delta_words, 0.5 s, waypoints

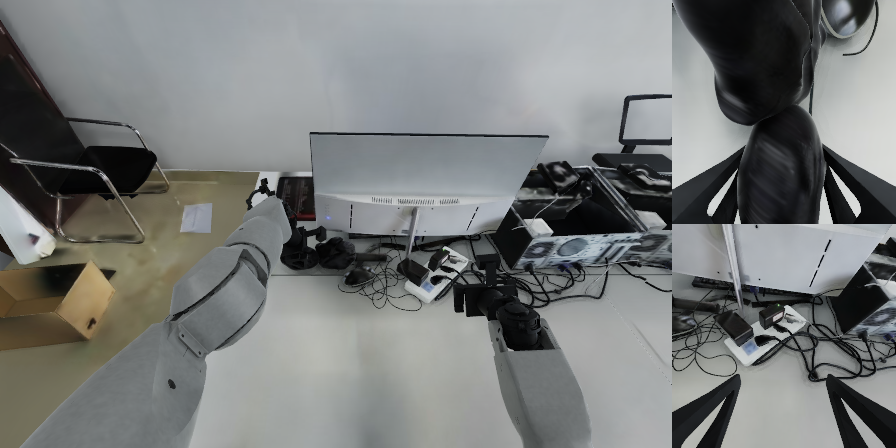R 348 629 423, 9 58 81, 99 -15 0, 89. L -100 759 618, 30 95 0, 3 -1 -100, 69. Base. Camera 802, 0 70 72, 100 -1 0

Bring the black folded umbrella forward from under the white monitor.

R right 0 tipaway 0 L right 4 up 18 away 2 tipleft 1 close 41 B500500500
